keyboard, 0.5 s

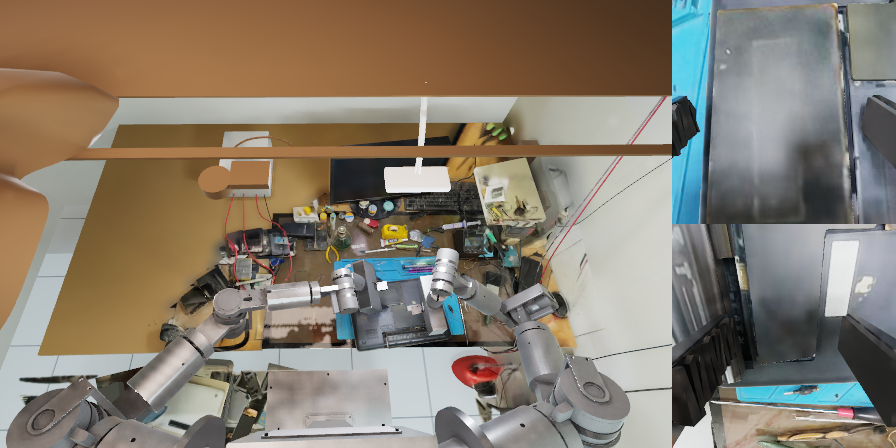R 328 1179 276, 10 99 1, -12 0 99, 55. L 191 1216 356, 52 85 7, 13 0 -99, 89. Camera 1269, 2 89 46, 100 -2 0

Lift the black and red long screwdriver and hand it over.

L> a7 r29 x2
